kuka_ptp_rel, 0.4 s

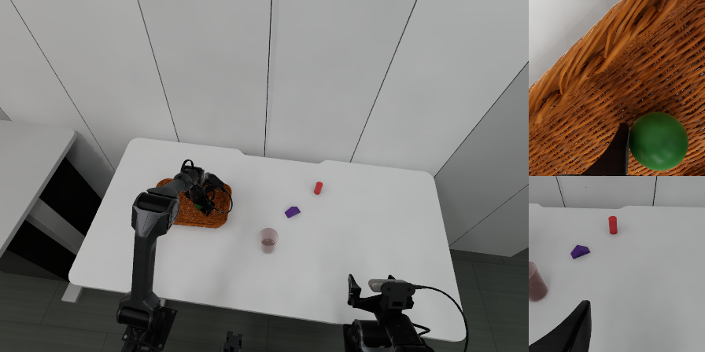R joints 3 0 -26 -1 60 1, 111 -288 285, 85 10 -52, 7 -99 -7, 100. L joints -7 130 -88 -1 49 31, 421 244 33, -2 0 -100, -65 -76 1, 69. Camera -122 -8 1079, 56 2 -83, 6 -100 2

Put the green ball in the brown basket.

L: PTP_REL {A1 -1.00, A2 -6.30, A3 -0.29, A4 -0.89, A5 4.65, A6 -0.47}
L: GRIP(70.0)
